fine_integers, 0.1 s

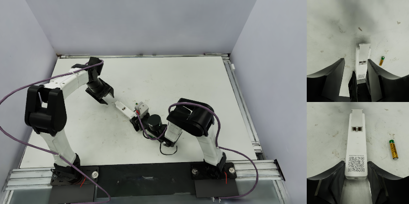R 280 52 21, 68 70 -22, 72 -70 0, 36. L 364 186 80, 22 -7 -97, 72 -66 21, 44. Camera -185 -26 867, 55 -2 -83, -4 -100 1
27978,5230,2134,-19619,-8310,-15745,3630,36364,18566,8037,27137,12156,2588,4432

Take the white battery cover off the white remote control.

27889,5024,1155,-19896,-8509,-15555,0,35885,17629,7607,29047,12565,1396,4400
